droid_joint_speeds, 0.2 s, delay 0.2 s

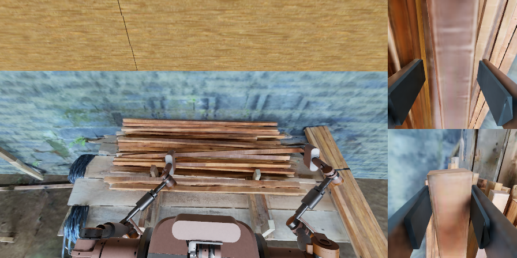R joints 128 -73 -51 -73 22 71 40, 661 -664 272, 81 -5 -58, -58 -11 -81, 32. L joints -101 -90 132 -89 29 55 -145, 650 207 151, 82 -6 -57, 58 9 81, 49. Camera -53 18 1327, 63 4 -77, 5 -100 -1

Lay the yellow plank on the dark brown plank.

[0.00, 0.00, 0.00, 0.00, 0.00, 0.00, 0.00, 1.00, 0.00, 0.00, 0.00, 0.01, 0.01, 0.00, -0.01, 0.90]
